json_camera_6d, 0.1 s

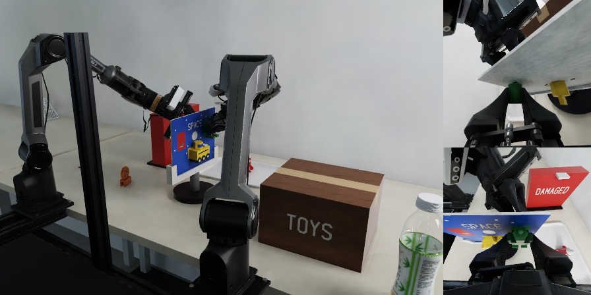R -23 -55 1109, -63 47 61, 56 -26 78, 44. L -68 -67 1132, 88 46 11, -40 86 -32, 26. Camera 491, 0 -95 -31
{"right": {"position": [-0.023, -0.055, 1.109], "rotation": [-0.530, -0.842, 0.104, 0.564, -0.258, 0.784], "gripper": 0.044}, "left": {"position": [-0.068, -0.067, 1.132], "rotation": [0.240, -0.234, -0.942, -0.403, 0.859, -0.316], "gripper": 0.026}}

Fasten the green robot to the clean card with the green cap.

{"right": {"position": [-0.021, -0.055, 1.107], "rotation": [-0.531, -0.841, 0.101, 0.559, -0.258, 0.788], "gripper": 0.000}, "left": {"position": [-0.071, -0.068, 1.133], "rotation": [0.240, -0.236, -0.942, -0.402, 0.859, -0.318], "gripper": 0.000}}
